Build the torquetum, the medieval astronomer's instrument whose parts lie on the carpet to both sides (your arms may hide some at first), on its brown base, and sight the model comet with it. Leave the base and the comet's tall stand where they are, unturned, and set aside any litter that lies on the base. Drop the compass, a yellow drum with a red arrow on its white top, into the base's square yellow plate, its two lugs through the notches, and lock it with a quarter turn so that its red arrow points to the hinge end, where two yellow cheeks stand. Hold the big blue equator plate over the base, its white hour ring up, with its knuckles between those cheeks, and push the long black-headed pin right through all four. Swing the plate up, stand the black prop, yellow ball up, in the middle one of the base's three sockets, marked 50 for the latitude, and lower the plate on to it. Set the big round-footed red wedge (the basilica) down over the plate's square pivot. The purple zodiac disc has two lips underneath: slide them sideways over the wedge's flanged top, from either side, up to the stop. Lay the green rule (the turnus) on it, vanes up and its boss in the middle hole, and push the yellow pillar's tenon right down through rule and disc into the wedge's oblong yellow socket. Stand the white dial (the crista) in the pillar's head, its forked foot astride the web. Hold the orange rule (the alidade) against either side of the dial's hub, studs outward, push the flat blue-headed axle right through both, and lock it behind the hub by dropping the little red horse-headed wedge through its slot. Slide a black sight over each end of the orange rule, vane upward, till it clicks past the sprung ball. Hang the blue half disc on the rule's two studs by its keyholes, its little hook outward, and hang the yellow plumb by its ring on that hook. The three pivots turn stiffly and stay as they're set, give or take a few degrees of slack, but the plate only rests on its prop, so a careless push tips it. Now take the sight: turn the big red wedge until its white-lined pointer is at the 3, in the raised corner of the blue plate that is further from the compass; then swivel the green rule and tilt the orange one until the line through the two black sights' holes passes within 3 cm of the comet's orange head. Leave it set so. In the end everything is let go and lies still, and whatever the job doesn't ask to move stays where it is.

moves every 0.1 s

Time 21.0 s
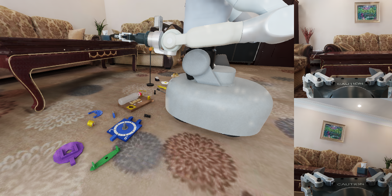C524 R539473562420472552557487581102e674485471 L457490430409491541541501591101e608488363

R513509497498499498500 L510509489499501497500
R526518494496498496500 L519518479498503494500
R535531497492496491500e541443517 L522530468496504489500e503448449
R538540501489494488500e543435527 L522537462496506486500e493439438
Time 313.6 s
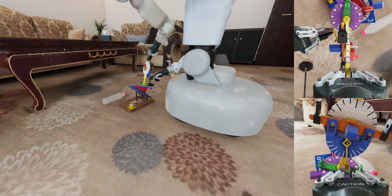C524 R504572513415527455453499588010e641498536 L501533517456578544413474459010e471440427

hold
R499500499500501500517 L500500500500500500519
R499500499500501500517 L500500500500500500519
R500500499500500500514 L500499501501500500516
R500500500500500500505 L500498502501500500505
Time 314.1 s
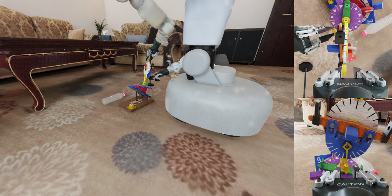C524 R504572512415527455454499589025e641498536 L501534517456578544413474459027e471440427

hold
hold
hold
R511497506 L506490496
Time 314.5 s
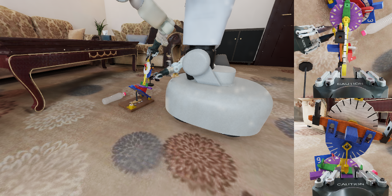C524 R504572512414527456454499589026e641498536 L501533517456578544413474459027e471440427

R522494512 L511480490
R533496519503496495500 L510466486500499499500
R537497522505491491500 L507457484
R533493537507487486500 L482464490501494494500e493464474
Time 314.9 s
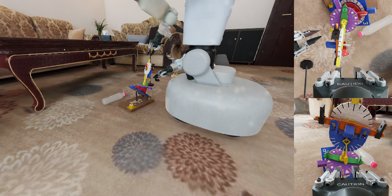C524 R518571520422537449446501584026e647488544 L504521510458580542413477456027e469434422

R528492548510484481500 L458478493500489489500e493466461
R523488556513484479540 L442497490499484490472
R524490555513484477540e481474530 L447515486498483490472
R525492552514486476540e478480525 L462534478497484489483
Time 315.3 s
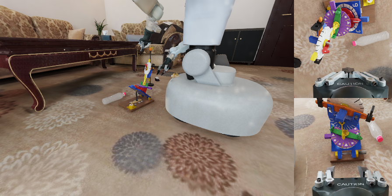C524 R529569539449564443430509571056e643476557 L487521506463587533420488442000e467428408

R523492554516489475540 L472543474498485490500
R527494551518493474534 L487550470497487491500
R527495548519496475520 L494551469497488493500
R534498542520502476508 L502552471497489494500
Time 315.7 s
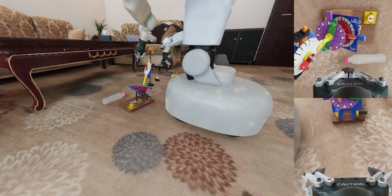C524 R543567563490592463430520569099e634468566 L480542494470592523433497426000e467438400

R538500540522507479500 L505553471497490494500
R545504536521511486500 L508553474497491494500e506536490
R545506533520514493500 L507554474497491495500e507538491
R538504530516512498500 L505549483498494497500
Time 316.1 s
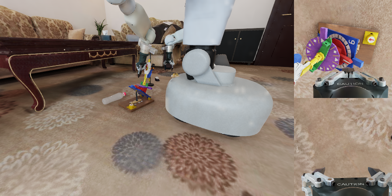C524 R559569578503599490446510583100e639461567 L483561485474595517442499419000e469450397

R524499526511509502500 L501542491499496498500
R513498517506505501500 L499523496
R508499505503502499500 L498508498
R502501497
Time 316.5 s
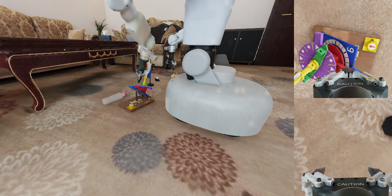C524 R565569584499600499452501588100e645454567 L483571482476596515445499417000e470455397

R502499501
Re503507497
R502499501e506513493
Re506514493
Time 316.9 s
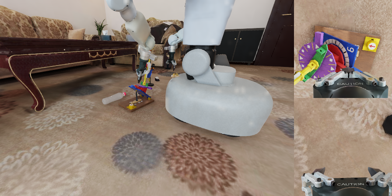C524 R565569584500600499451501587100e644451569 L483571483475596515445499417000e470455397

Re506514493
Re506514493
Re506515493
Re507516493
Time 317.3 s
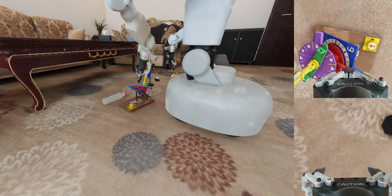C524 R565569584500600500452500588100e644450569 L483571483475596515445499417000e470455397

Re507516492
Re507516492
R500500500500500500500 L499502500
L498505501
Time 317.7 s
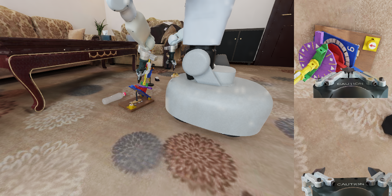C524 R565569584500600500452500588100e643450569 L483572483475596516445499417000e470456398

L498507500
L499508500
L499508500
L499506499
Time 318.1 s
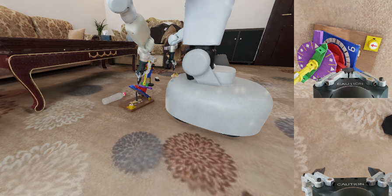C524 R565569584500600500452500588100e643450569 L482574484475596516445499417000e470457399

L498506499
L499507500
L499508500
L499508499
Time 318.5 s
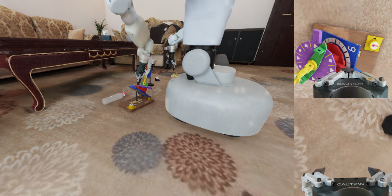C524 R565569584500600500452500588100e643450569 L481577484475596516445499417000e471458399

L498508499499501501500
L499506499
L500506499
L499507500
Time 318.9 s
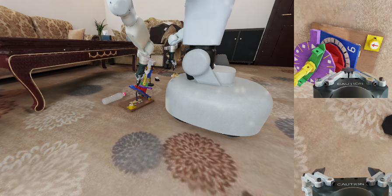C524 R565569584500600500452500588100e643450569 L481579485474595516444499417000e471459401

L499508500
L499505499
L497503500
L496501503
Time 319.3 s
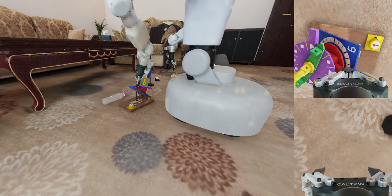C524 R565569584500600500452500588100e643450569 L480581485474595515444498417000e471460401

L495500504
L495499505
L494498506
L493498507
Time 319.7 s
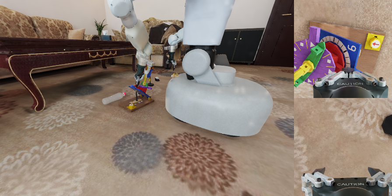C524 R565569584500600500452500588100e643450569 L479582486475596514444498417000e471460403

L492497509
L492497509
L492497509
L492497509
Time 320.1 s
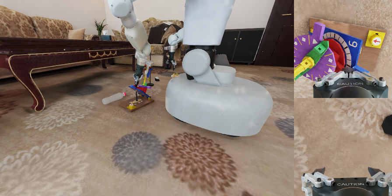C524 R565569584500600500452500588100e643450569 L477582488475596514444498417000e472460404

L493497509
L493498509
L493498510e501504502
L493498509e501504502
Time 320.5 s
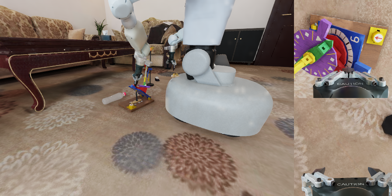C524 R565569584500600500452500588100e643450569 L475582490475596515444498417000e472461405

L494499509
L494499509
L494499509
L495500509
